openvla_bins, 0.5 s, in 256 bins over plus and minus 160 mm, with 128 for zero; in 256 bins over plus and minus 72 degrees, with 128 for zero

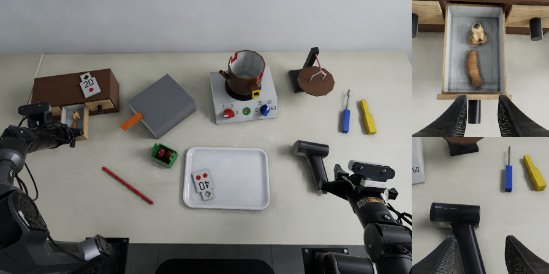R 354 85 695, 13 -46 88, 99 12 -8, 45. L -417 -11 825, 0 -12 99, 99 -16 -2, 30. Camera 855, -3 -41 -91

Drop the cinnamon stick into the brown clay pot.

128 128 128 128 128 128 120 114 112 151 106 119 114 72
